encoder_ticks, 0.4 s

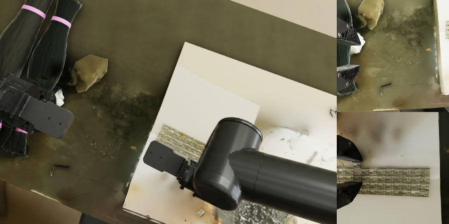R joints -70 -22 106 -100 -86 68 -33, 320 -73 41, 17 -4 -98, 96 -21 18, 35. L joints -29 70 -53 -123 -18 34 -73, 344 292 150, -1 -8 -100, -98 22 0, 36. Camera 285 9 977, 15 3 -99, 23 -97 0
1252,1798,3254,913,1072,2826,1669,35,1714,2839,1444,652,1849,2438,1218,36

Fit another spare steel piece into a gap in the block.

1239,1802,3260,927,1095,2821,1706,36,1714,2839,1444,652,1849,2438,1218,36
